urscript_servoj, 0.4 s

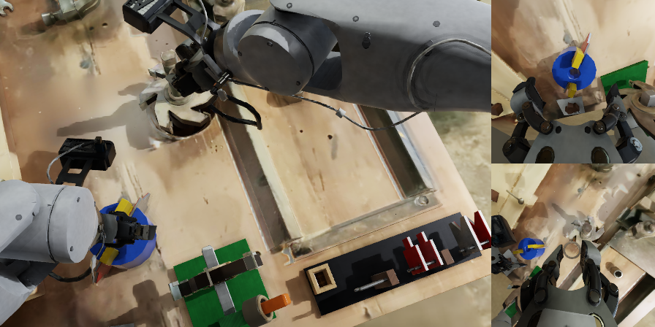R joints 33 -74 -34 -78 39 9 31, 567 34 217, 43 49 -76, 64 -76 -12, 32. L joints -9 -37 10 -109 -5 34 -67, 405 200 102, 14 -6 -99, -35 -94 0, 119. Camera 223 42 798, 30 -9 -95, -29 -96 0
servoj([0.5796, -1.2984, -0.5859, -1.3638, 0.6882, 0.1537, 0.5414]) # right
rq_move(187) # right
servoj([-0.1507, -0.6424, 0.1812, -1.9078, -0.0938, 0.5966, -1.1641]) # left
rq_move(3) # left

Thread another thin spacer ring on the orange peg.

servoj([0.5750, -1.0780, -0.5543, -1.6260, 0.6439, 0.1155, 0.4450]) # right
rq_move(196) # right
rq_move(1) # left
